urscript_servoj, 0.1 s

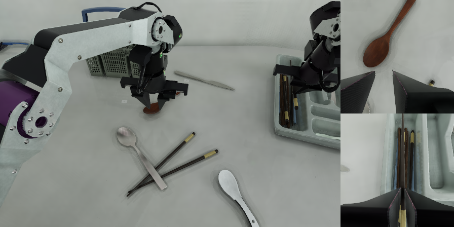R joints -5 122 92 -36 4 12, 492 -351 80, 38 -11 -92, -30 -96 -1, 6. L joints -30 145 132 -69 -3 -19, 455 44 60, 15 -3 -99, -18 -98 0, 25. Camera 28 -1 467, 70 0 -72, 0 -100 0
servoj([-0.0849, 2.1246, 1.6057, -0.6363, 0.0749, 0.2075]) # right
rq_move(237) # right
servoj([-0.5199, 2.5261, 2.2980, -1.2019, -0.0496, -0.3256]) # left
rq_move(183) # left

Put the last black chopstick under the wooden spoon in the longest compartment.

servoj([-0.0841, 2.1795, 1.5413, -0.5386, 0.0828, 0.2223]) # right
rq_move(255) # right
servoj([-0.5189, 2.5310, 2.3228, -1.3952, 0.0122, -0.5915]) # left
rq_move(179) # left
